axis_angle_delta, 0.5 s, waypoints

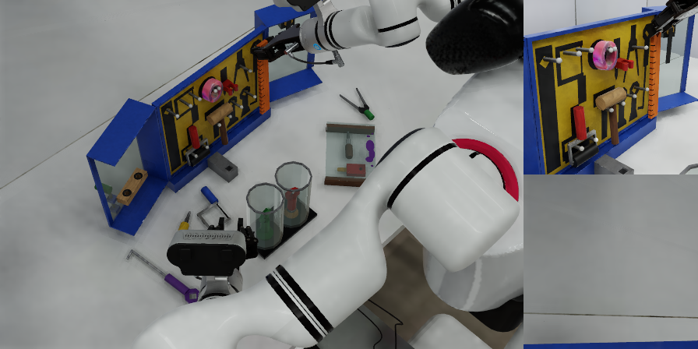R 509 -69 209, 76 3 -65, 4 -100 1, 30. L 302 211 150, 62 -66 -42, -73 -69 0, 22. Camera -146 582 1050, 43 -42 -80, -70 -72 0

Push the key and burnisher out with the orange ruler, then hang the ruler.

right position: 0.0 0.2 -0.1; rotation: -0.41 0.20 0.89 0.9; gripper: 0.0
left position: 0.1 0.0 0.0; rotation: 0.67 -0.70 -0.24 0.2; gripper: 2.3
